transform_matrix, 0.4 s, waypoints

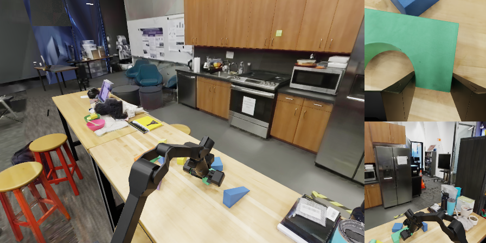R 530 -36 38, 43 -4 -90, -8 -100 0, 38. Camera -104 -313 665, 77 48 -43, 52 -86 -3
matrix: 0.899 -0.084 0.430 0.530 -0.074 -0.996 -0.040 -0.036 0.432 0.004 -0.902 0.038; gripper: 0.038

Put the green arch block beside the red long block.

matrix: 0.900 -0.073 0.430 0.461 -0.064 -0.997 -0.035 0.000 0.432 0.003 -0.902 0.103; gripper: 0.036
